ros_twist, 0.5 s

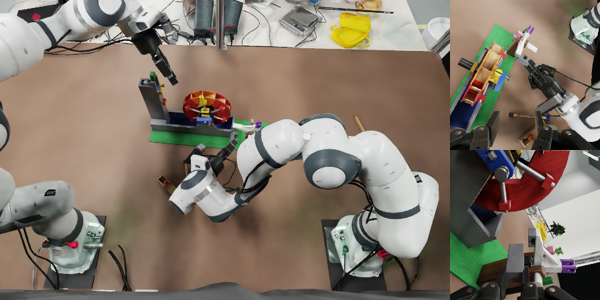R 323 -49 121, 81 -54 -24, -1 -42 91, 22. L 430 160 382, -31 -47 -83, -85 -26 47, 48. Camera -186 -5 1092, 45 -1 -90, 1 -100 2

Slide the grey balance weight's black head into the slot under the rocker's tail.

right_twist: {linear: {x: -0.001, y: 0.000, z: 0.001}, angular: {x: 0.01, y: 0.00, z: 0.01}}
right_gripper: {position: 0.000}
left_twist: {linear: {x: 0.000, y: 0.000, z: 0.000}, angular: {x: 0.00, y: 0.00, z: 0.00}}
left_gripper: {position: 0.048}
